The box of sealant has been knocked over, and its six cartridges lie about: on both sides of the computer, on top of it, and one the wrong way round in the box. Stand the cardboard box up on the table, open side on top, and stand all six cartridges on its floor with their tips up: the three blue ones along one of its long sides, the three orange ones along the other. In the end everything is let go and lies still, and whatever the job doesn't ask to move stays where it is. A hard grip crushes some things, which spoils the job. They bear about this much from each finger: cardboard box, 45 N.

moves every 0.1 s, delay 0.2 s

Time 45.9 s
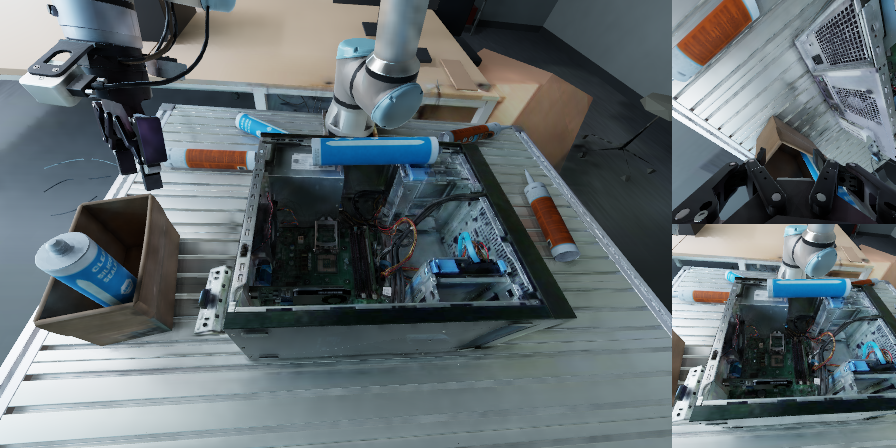C553 R432584327501593462575475439077

R504501520504505494500
R502500510502503497500
R500499505
R500499502
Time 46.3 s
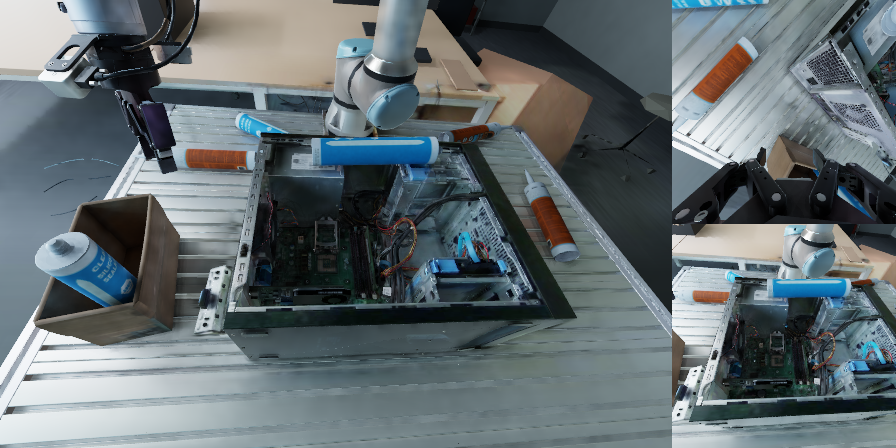C553 R434585335507595468568472432077

hold
hold
hold
hold
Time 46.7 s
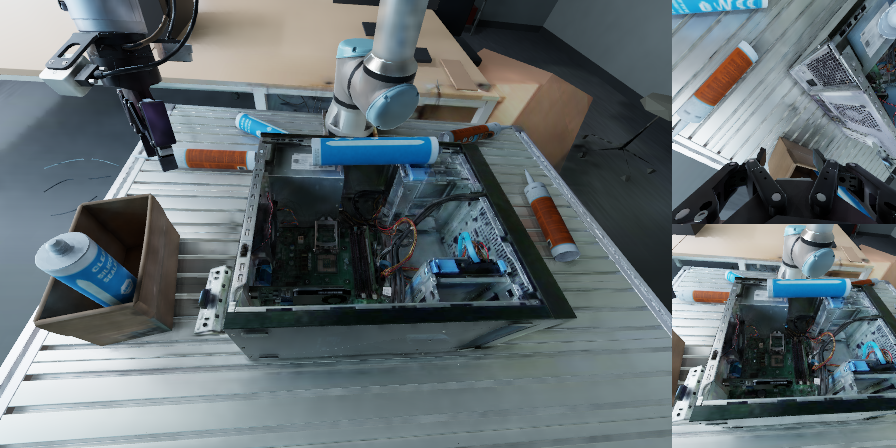C553 R434585336507595468567472431077

R497503503501501499500
R492510511505505494500
R484520524510511487500
R477531540516518479500
R472540556522524472500
R470544570527528467500
R472545580531530463500
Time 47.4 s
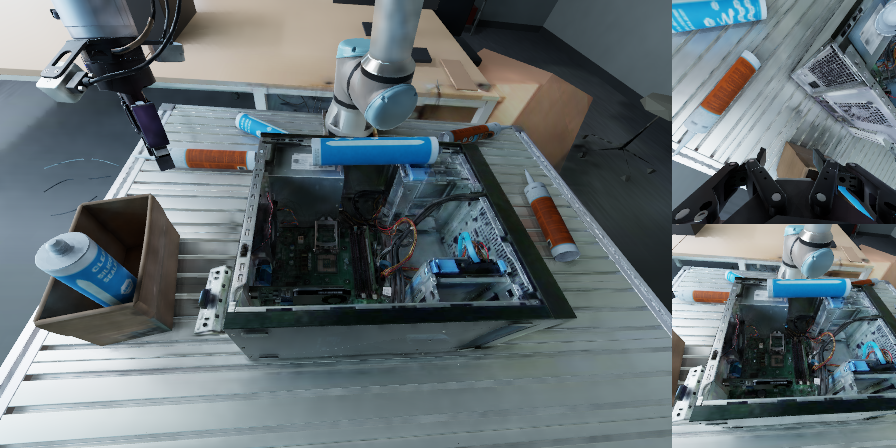C553 R430590343515596476556472422077

R476542585533530461500
R482536585533529462500
R487529579530525464500
R491521568526521470500
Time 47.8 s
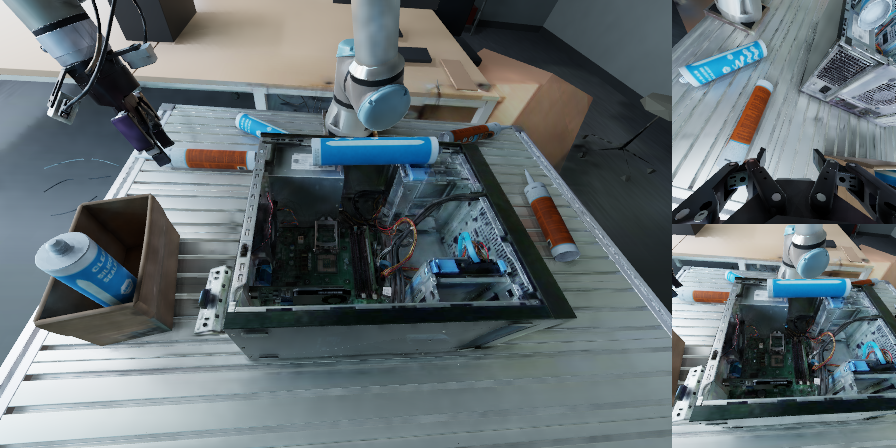C553 R423600362541591493527481405077

R494514552519515477500
R497509534513509485500
R498505520507505491500
R499503510504502495500
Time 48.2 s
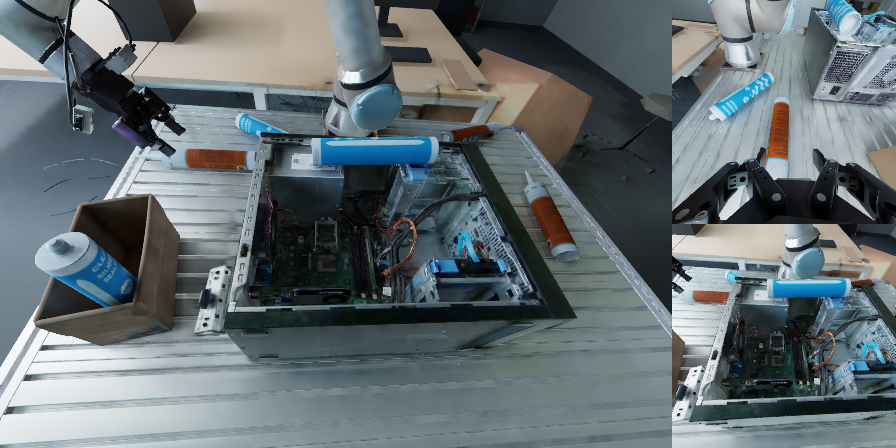C553 R421605377561579502508497400077

R500502504502501497500
R500502502
hold
hold
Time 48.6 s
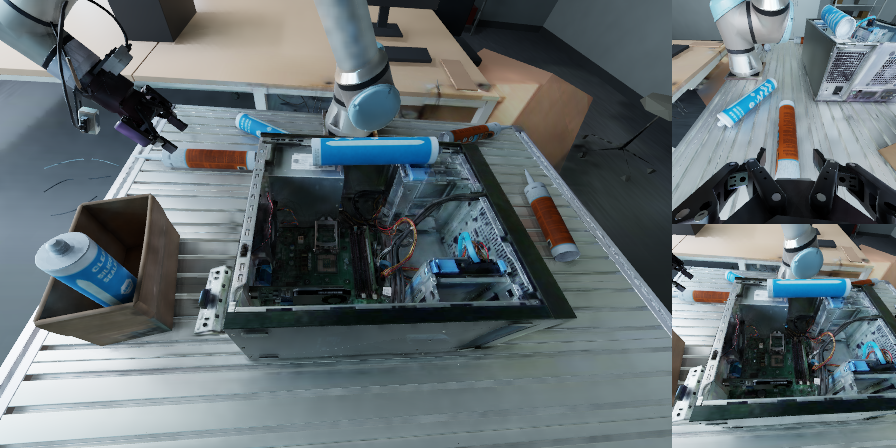C553 R421605380564577504506500400077

hold
hold
hold
hold
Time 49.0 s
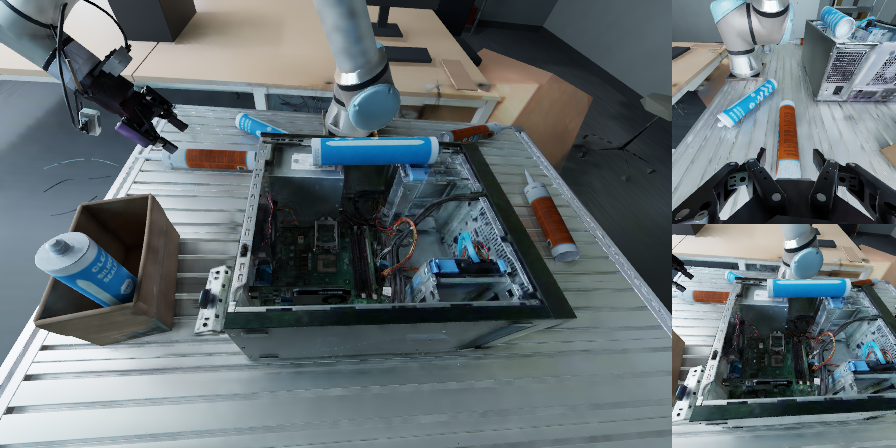C553 R421606380565576504506500400077

hold
R500506500
R499512500
R499517500
R500516501
R500518501
R500519501
R500521501
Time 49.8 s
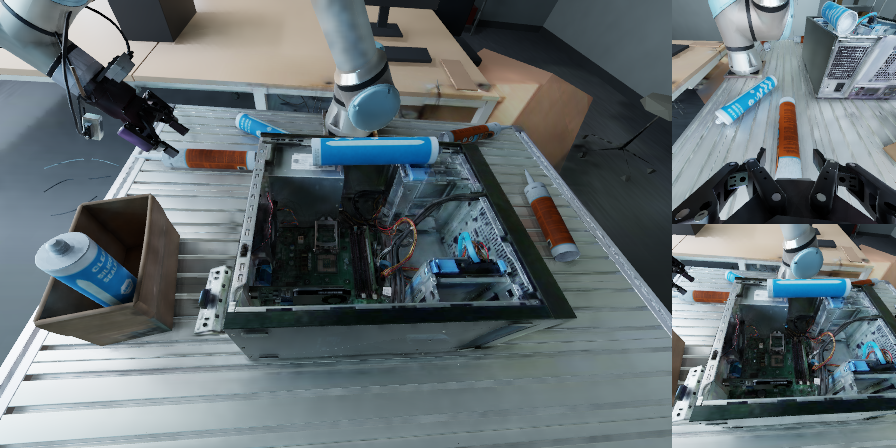C553 R421609380564576504506500400077

R500517501
R501519501
R501519501
R501520500
